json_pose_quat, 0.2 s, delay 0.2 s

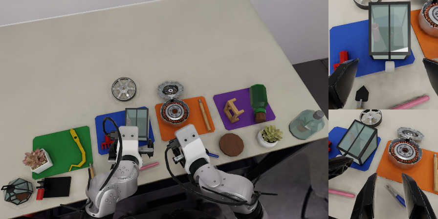R 296 -28 106, 87 23 -44, 28 -96 7, 34. L 327 95 76, 75 -16 -64, -21 -98 -1, 83. Camera 68 60 712, 47 -10 -88, -20 -98 0
{"right": {"position": [0.296, -0.028, 0.106], "rotation": [0.047, -0.837, -0.139, -0.528], "gripper": 0.034}, "left": {"position": [0.327, 0.095, 0.076], "rotation": [0.040, 0.899, -0.101, 0.424], "gripper": 0.083}}

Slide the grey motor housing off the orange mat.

{"right": {"position": [0.316, -0.037, 0.064], "rotation": [0.010, -0.854, -0.082, -0.513], "gripper": 0.033}, "left": {"position": [0.327, 0.094, 0.076], "rotation": [0.043, 0.900, -0.101, 0.423]}}
